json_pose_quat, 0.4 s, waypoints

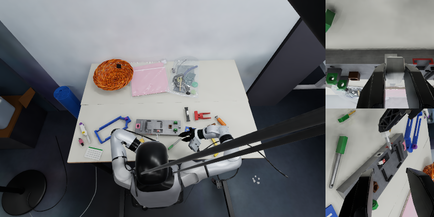R 205 -137 165, 8 81 -58, 37 52 77, 32. L 210 2 70, 52 -6 -85, 9 100 -1, 16. Camera -104 -33 1046, 49 -1 -87, -5 -100 -2
{"right": {"position": [0.205, -0.137, 0.165], "rotation": [0.051, -0.184, -0.870, -0.455], "gripper": 0.032}, "left": {"position": [0.210, 0.002, 0.070], "rotation": [0.270, 0.041, 0.962, -0.019], "gripper": 0.016}}

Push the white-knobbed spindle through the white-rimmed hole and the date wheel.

{"right": {"position": [0.205, -0.137, 0.164], "gripper": 0.031}, "left": {"position": [0.218, 0.002, 0.040], "rotation": [0.266, 0.044, 0.963, -0.014], "gripper": 0.000}}
